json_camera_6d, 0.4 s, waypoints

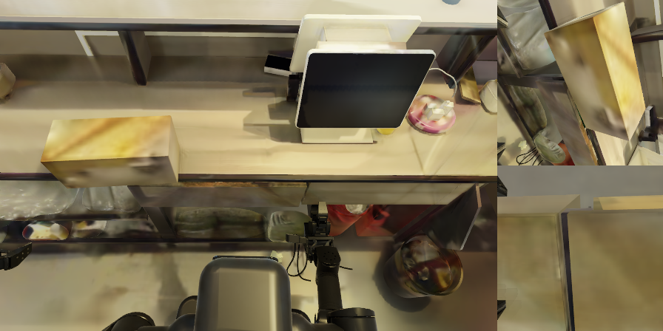R 271 135 1263, 0 -99 12, 3 -12 -99, 95. L -553 162 780, 38 -30 87, 88 42 -24, 105. Camera 958, 2 -51 -86
{"right": {"position": [0.271, 0.135, 1.263], "rotation": [-0.999, -0.004, -0.034, 0.034, -0.117, -0.993], "gripper": 0.095}, "left": {"position": [-0.553, 0.162, 0.780], "rotation": [0.290, -0.859, -0.423, 0.877, 0.415, -0.242], "gripper": 0.105}}

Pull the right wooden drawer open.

{"right": {"position": [0.271, 0.120, 1.256], "rotation": [-0.999, 0.000, -0.032, 0.031, -0.116, -0.993], "gripper": 0.094}, "left": {"position": [-0.553, 0.162, 0.780], "rotation": [0.290, -0.859, -0.423, 0.877, 0.415, -0.242], "gripper": 0.105}}
